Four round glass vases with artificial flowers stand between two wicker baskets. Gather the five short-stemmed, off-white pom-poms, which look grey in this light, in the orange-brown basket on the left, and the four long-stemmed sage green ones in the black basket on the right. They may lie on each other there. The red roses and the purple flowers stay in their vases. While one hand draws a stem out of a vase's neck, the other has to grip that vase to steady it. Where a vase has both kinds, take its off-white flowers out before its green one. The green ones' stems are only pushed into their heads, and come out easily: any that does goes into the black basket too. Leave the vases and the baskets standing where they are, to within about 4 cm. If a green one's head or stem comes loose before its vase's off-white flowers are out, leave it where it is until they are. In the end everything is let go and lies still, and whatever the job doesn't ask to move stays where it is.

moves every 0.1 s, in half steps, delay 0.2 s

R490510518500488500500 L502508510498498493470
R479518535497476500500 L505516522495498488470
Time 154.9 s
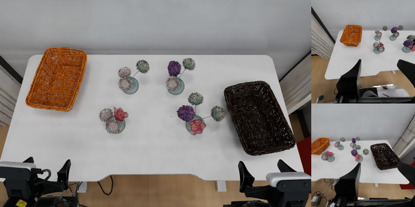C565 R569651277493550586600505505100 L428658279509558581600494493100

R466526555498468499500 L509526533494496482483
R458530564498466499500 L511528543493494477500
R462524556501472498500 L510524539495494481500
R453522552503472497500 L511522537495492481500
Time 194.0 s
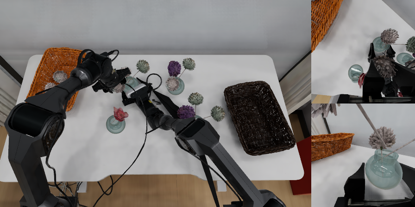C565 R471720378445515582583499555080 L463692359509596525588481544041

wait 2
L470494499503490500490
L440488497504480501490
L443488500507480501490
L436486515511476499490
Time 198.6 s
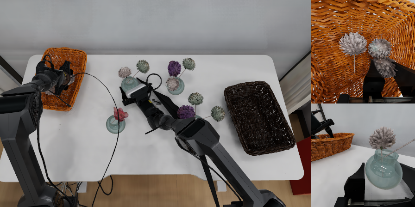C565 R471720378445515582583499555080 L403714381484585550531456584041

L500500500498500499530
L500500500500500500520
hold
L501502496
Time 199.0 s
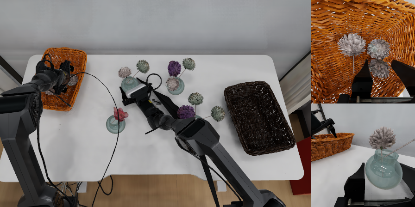C565 R471720378445515582583499555080 L403714381484585551532456584068

L501502496
L501502496
L502474491
L503444484
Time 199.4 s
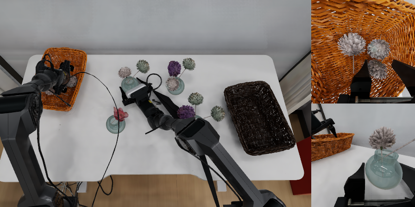C565 R471720378445515582583499555080 L403714382484585551531456584069

L524410481499512504500
L545388483501520506500
L578394484501532508500
L604410484501542508500
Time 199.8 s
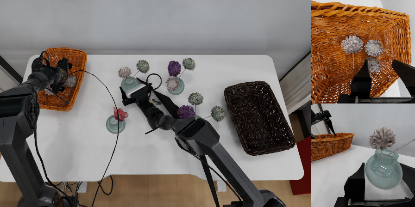C565 R471720378445515582583499555080 L403708380484585550532456584069

L608442485499540507500
L602466485499536504500
L595480488500532503500
L564488491499522502500
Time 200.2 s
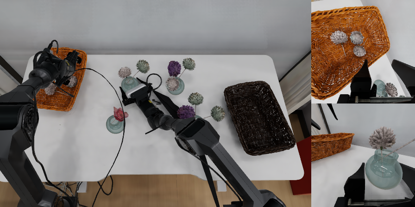C565 R471720378445515582583499555080 L419692379492583555552457574069

L566490492502520501500
L573492493502522501500
L589492492502528501500
L566490495504522501500
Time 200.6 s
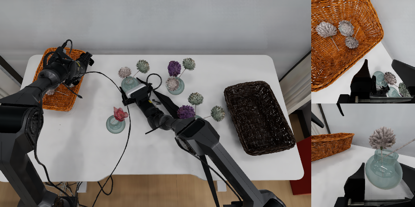C565 R471720378445515582583499555080 L429691377497584555561458567069

L567492498504522501500
L575496500506522499500
L591498499506526499500
L570498500504520498500
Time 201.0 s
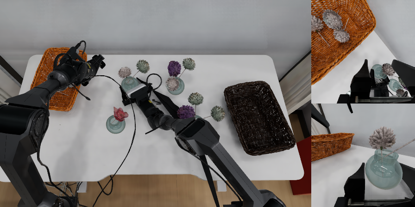C565 R471720378445515582583499555080 L440691376503584555570459559069

L569506504504520498500
L575510507506522499500
L589512511506526499500
L568506509506518499500
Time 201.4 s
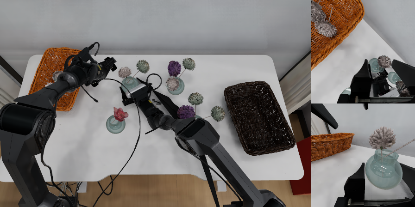C565 R471720378445515582583499555080 L452693375510583554577459548069

L552516519504512498500
L539524524504508498500
L536528529504508498500
L532522524504506498500
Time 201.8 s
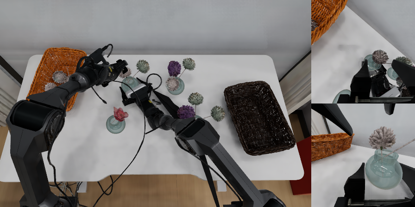C565 R471720378445515582583499555080 L462696376515583554582459540069

L526516522504504498500
L521512522
L516510521
L513510519
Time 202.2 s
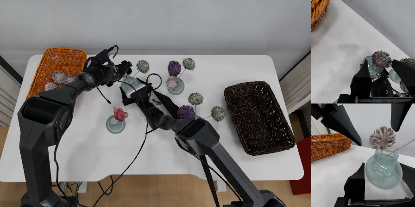C565 R471720378445515582583499555080 L465702379516583553583459538069

L513508516
L513506516
L513506516
L513502516
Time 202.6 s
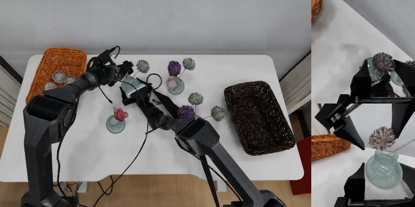C565 R471720378445515582583499555080 L466705381517583553583459538069

L511498512
L510494510
L509492508
L509492508
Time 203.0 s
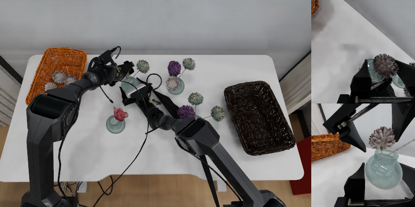C565 R471720378445515582583499555080 L467707382517583553583459538069

L509494508
L509492508
L509494505
L506496502
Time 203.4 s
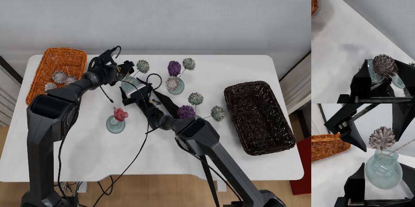C565 R471720378445515582583499555080 L467706383517583554583459538069

hold
hold
hold
L500500500500500500460
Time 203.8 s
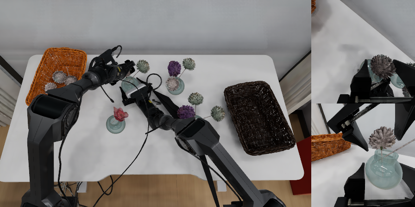C565 R471720378445515582583499555080 L468706383517582555583458537069

L500500500500500500460
L500500500500500500473
L500500500500500500482
L500500500500500500482
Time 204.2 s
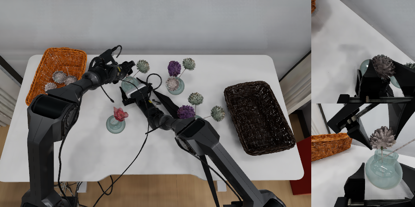C565 R471720378445515582583499555080 L468706383517582555583458537047

L500500500500500500482
L490482512
L481464526
L471448536
L461442538
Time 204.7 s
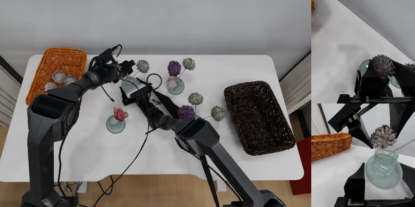C565 R471720378445515582583499555080 L468704385518581556583457536047

L460448530
L467454522
L477476509
L488494498
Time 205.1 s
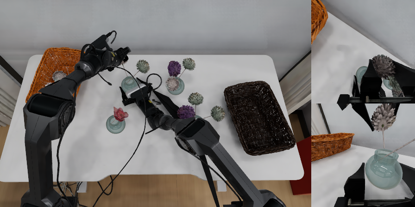C565 R471720378445515582583499555080 L464695392518580557582456536047

L492506494
L494510492
L492508494
L492506494
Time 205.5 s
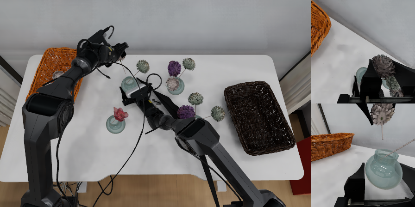C565 R471720378445515582583499555080 L462691394518581556582456536047

L494504495
L495502496
hold
hold
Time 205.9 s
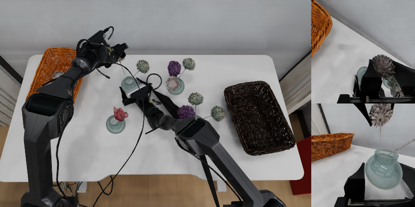C565 R471720378445515582583499555080 L462691393518582555583457537047

hold
hold
R500500500500500500521 L485498493499508507490
R500500500500500500521 L473496486497516513490
R500500500500500500513 L455492476495526519490
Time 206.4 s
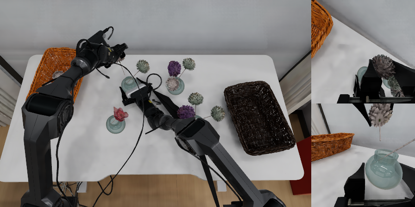C565 R471720378445515582583499555083 L461692393518582555583458536047

R505500504 L443484472495530522490
R519496487 L436478468494534523490
R532494467 L437478467493536525490
R546488450499502502500 L438480465493536525490
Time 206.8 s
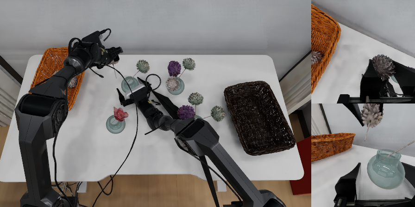C565 R470720377445515582583499556099 L454691389517585549591468525047

R552478442499502502500 L438482465494536523490
R536476459 L459488474495526516490
R536460465493502502500 L464488478494524513490
R542448465485506503500 L464488478496524512490
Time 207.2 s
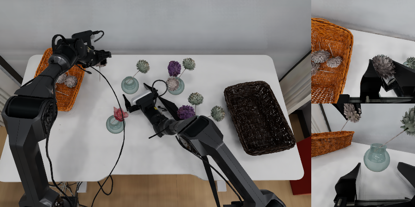C565 R478720369446518582584499555099 L443689384514589542598481508047

R546444465480506502500 L464486478497524513490
R548442467474506500500 L458484479497526513490
R551444466468504497500 L452488476496526515490
R551450469467504496500 L456490475494526513490
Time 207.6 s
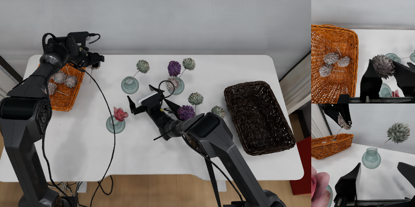C565 R484711363448524582585504553099 L437688381514592538599487494047

R556450473466504498500 L455494476494526513490
R557450474464504497500 L453496475494528513490
R553454473465502495500 L457496477496526512490
R557456474467502493500 L457502477496526512490
